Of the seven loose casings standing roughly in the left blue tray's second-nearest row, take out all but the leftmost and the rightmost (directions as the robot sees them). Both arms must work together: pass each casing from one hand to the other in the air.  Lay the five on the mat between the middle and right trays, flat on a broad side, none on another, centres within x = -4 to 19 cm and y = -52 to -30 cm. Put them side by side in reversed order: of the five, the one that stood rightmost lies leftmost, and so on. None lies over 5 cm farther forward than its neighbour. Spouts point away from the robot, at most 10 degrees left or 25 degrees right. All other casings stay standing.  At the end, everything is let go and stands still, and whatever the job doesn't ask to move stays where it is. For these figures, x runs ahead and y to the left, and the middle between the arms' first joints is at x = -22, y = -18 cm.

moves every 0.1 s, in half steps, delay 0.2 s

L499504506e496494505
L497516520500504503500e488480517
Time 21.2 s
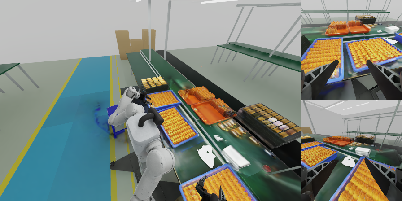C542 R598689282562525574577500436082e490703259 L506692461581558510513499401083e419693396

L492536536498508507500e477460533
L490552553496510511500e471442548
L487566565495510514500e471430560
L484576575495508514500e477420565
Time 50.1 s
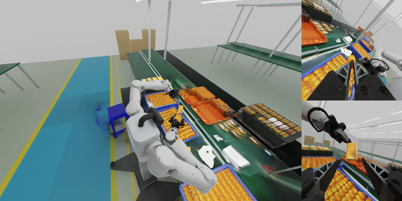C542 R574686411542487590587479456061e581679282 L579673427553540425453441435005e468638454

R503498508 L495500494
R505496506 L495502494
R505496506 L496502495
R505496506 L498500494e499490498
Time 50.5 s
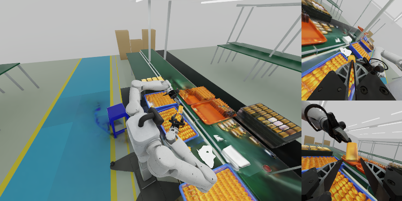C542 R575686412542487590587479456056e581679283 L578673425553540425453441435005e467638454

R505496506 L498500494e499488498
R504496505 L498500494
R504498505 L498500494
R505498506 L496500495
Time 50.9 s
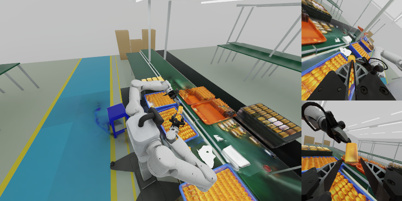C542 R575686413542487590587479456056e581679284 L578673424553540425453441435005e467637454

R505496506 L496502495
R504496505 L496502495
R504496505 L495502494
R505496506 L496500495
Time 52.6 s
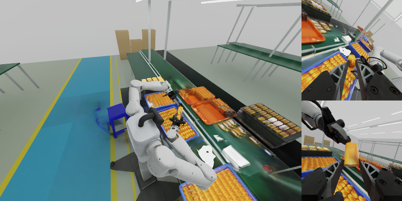C542 R576685415542488590587479456040e581679283 L577673423553540425453441435021e465637454

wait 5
R510508493499502506490e497504492
R537532466496512518490e487512467
R568566428494524535490e473522435
R586598389491534550490e458524409
R587622355487542558490e444518391
R575632329482546559490e435504383
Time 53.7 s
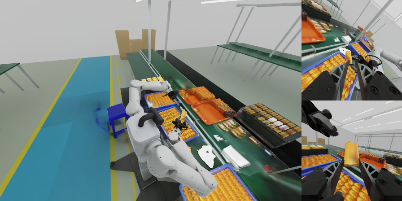C542 R589698401557503582582497443040e576681272 L577673423553540425453441435021e465637454

R552632311481546557490e431484384
R528620310479544551490e434466394
R506602321479538544490e442452411
R491576348481532535490e455448431
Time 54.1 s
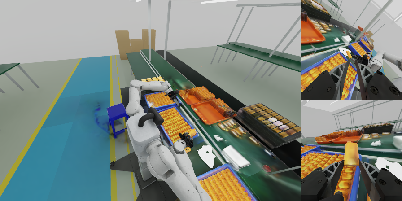C542 R601725363571541557556517419040e564678251 L577673423553540425453441435021e465637454

R484552384484522525490e467454454
R486528433491512515490e482470473
R493510475496504505490e493490490
R498502497
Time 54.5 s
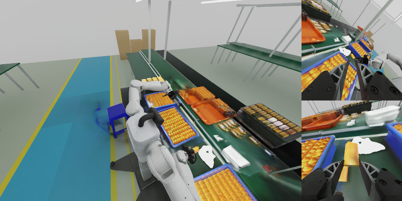C542 R599737339570560539537517409040e556670239 L577673423553540425453441435021e465637454

hold
hold
hold
L499512528504494499500e492504499
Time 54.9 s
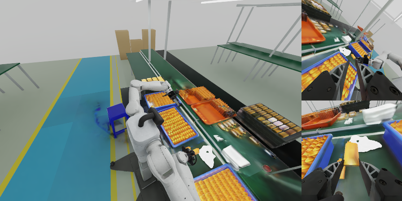C542 R599737338569560539537517409040e556669238 L577673423553540425453441435021e464638454

L492542605516476495500e466518498
L468582704530452492500e431534492
L417618783539434495500e405548482
L432582684523456500500e437532488
L386596693525452506500e432534477
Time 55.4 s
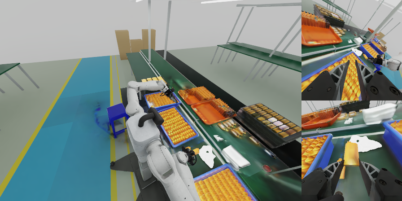C542 R599737338569560539537516409040e556669238 L570687459573550453472459413021e455642452

L306632753544440514500e408544462
L336608687527452515500e430532468
L318598640522460516500e436530463
L271602648533458520500e429534454
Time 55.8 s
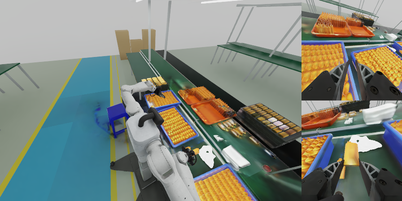C542 R599737338569560539537517409040e556669238 L541710499578562492507478403021e439650446

L317584603516464518500e446524463
L362560553511476514500e462516471
L392544540511484511500e472512476
L421532523503488508500e481508485
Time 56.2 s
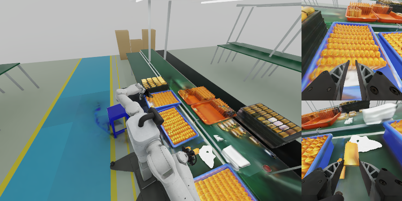C542 R599737338569560539537517409040e556669238 L508724520570569519528497404021e429654440

L484508502
hold
hold
hold
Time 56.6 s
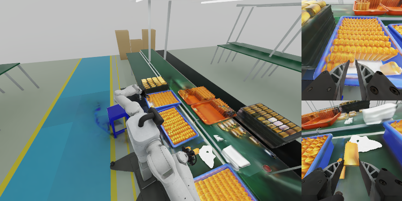C542 R599737338569560539537517409040e556670239 L498728523567570524533500406021e427656438

R496512501496500511490 L506506501
R490524500491500522490 L511510504
R496518505493500520490 L514510505
R498518504491500522490 L515508506500498500500
R497522502491500525490 L515510506e508508504
R501518504493500520490 L514510505e509506505
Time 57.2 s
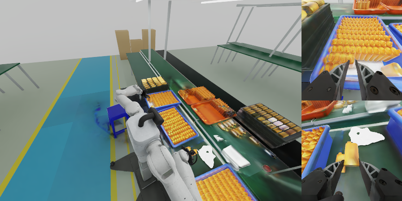C542 R595743339554577534534517408040e557671240 L500730524567571524534500406021e429655440

R501518504492500519490 L513510507
R495520504491500522490 L512514506
R498516504493500518490 L508514504
R507510502498502507490 L505510504
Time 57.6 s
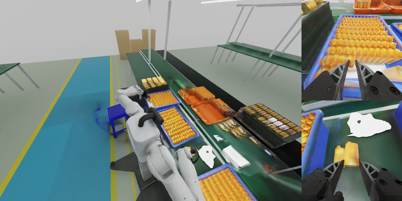C542 R592748339542586530532517407040e559673242 L503733525567571524534500406021e431656441

R508506501 L504508505
R506504498499500498514 L501504502500498500478
R502502499500500500507 L501500502500498500478
R502502499500500500505 L501498502500500500491
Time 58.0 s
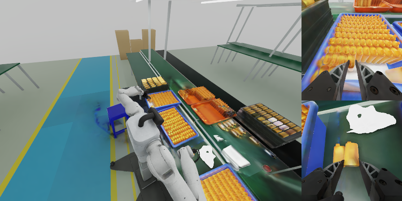C542 R593749340539587529531517407041e560674244 L503734525566571524534500406009e433655442

L500498503500500500495
L500500500500500500495
L500500500500500500495
R500488497 L500488500
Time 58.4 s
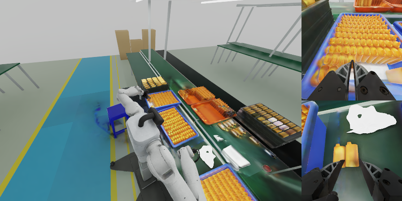C542 R593749340539587529532517407047e560674244 L503734525567571524534500406005e432655442

R502476496 L500476500
R503476500 L501476502
R510476500502500493500 L500480500
R514474495504500492500 L499480498
R515470493504500492500 L499476498
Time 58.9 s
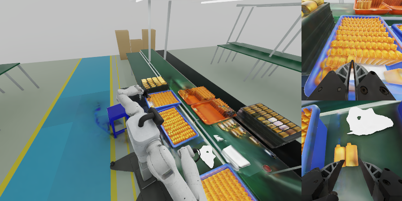C542 R594746339540587529532516407047e560672243 L504730525566571524534500406005e431656441

R515470493503500490500 L500474500
R515470496504500489500 L500474500
R515472493504500489500 L500474500
R515472493503500490500 L497476500
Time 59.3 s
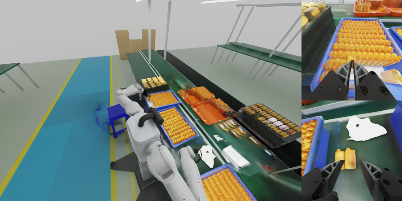C542 R597740338546583531532517407047e559668240 L504725525566571524534500406005e429656440

R511476494504500492500 L499480498
R511474501506500488518 L500478500
R512474506507500482518 L500476500
R507474510505500481511 L500474500
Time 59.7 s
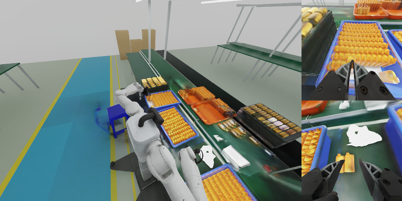C542 R600735337553578533533517407054e558665238 L504720525566571524534500406005e428656439

R502482506506500485500 L499478498
R503480508506500485500 L497478500
R506478505505500484500 L497476500
R506476508507500482500 L500474500
